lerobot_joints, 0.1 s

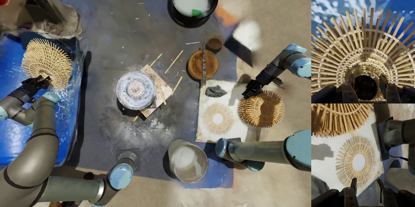R joints 63 -73 97 -70 -89 -88, 388 -425 150, -62 34 -70, -62 34 71, 36. L joints 129 -47 89 -167 -128 42, 622 857 92, 73 -18 -66, 24 97 0, 46. Camera 351 196 928, 5 -5 -100, -9 -99 5
{"right_j1.pos": 62.7, "right_j2.pos": -73.1, "right_j3.pos": 97.1, "right_j4.pos": -69.8, "right_j5.pos": -88.6, "right_j6.pos": -87.9, "right_grip.pos": 41, "left_j1.pos": 129.4, "left_j2.pos": -46.7, "left_j3.pos": 89.0, "left_j4.pos": -166.8, "left_j5.pos": -127.8, "left_j6.pos": 42.4, "left_grip.pos": 53}

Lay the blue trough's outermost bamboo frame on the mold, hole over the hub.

{"right_j1.pos": 62.7, "right_j2.pos": -73.1, "right_j3.pos": 97.1, "right_j4.pos": -69.8, "right_j5.pos": -88.6, "right_j6.pos": -87.9, "right_grip.pos": 41, "left_j1.pos": 128.6, "left_j2.pos": -45.4, "left_j3.pos": 88.1, "left_j4.pos": -167.8, "left_j5.pos": -127.4, "left_j6.pos": 41.6, "left_grip.pos": 53}
